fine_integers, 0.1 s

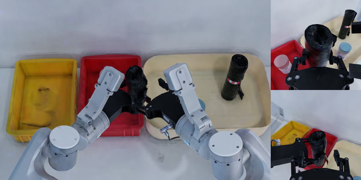R 586 -48 259, 77 54 -35, 57 -82 0, 69. L 634 -11 202, 78 -55 -29, -57 -82 0, 45. Camera 96 -25 1039, 54 1 -84, 2 -100 0
58648,-4798,25941,-22223,-6970,-15459,6888,63378,-1051,20206,21704,-6802,16034,4505

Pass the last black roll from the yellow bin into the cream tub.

60877,-2984,25181,-22212,-6981,-15452,6998,63377,-1066,20223,21696,-6810,16025,0
